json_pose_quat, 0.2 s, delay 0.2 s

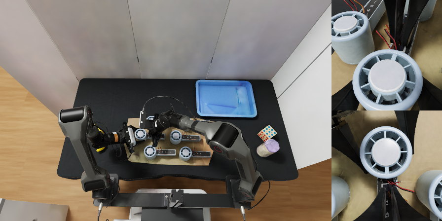R 249 113 61, 3 39 -92, 100 -2 2, 3. L 250 165 30, 30 -80 -52, -95 -32 -4, 59. Camera -110 30 1013, 46 1 -89, 2 -100 0
{"right": {"position": [0.249, 0.113, 0.061], "rotation": [0.133, -0.699, -0.686, -0.151], "gripper": 0.003}, "left": {"position": [0.250, 0.165, 0.030], "rotation": [0.268, 0.703, -0.517, 0.408], "gripper": 0.059}}

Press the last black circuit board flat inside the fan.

{"right": {"position": [0.249, 0.112, 0.065], "rotation": [0.134, -0.701, -0.684, -0.153], "gripper": 0.002}, "left": {"position": [0.249, 0.167, 0.028], "rotation": [0.267, 0.707, -0.516, 0.403], "gripper": 0.018}}
